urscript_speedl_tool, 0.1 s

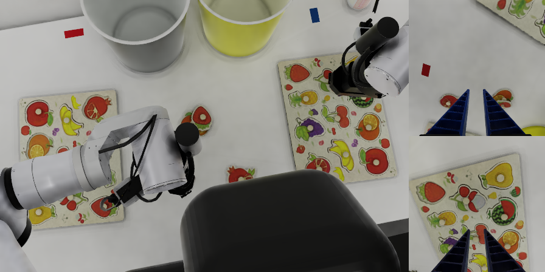R 305 1051 321, -7 99 15, 100 7 -5, 25. L -60 1020 149, 1 100 0, -56 0 83, 25. Camera 1112, 0 98 21, 100 0 0

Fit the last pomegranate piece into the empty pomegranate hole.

speedl(in_tool([-0.081, -0.046, -0.019, -0.08, -0.06, 0.22]), a=5) # right
rq_move(192) # right
speedl(in_tool([-0.110, -0.091, 0.028, 0.02, -0.02, 0.12]), a=5) # left
rq_move(194) # left
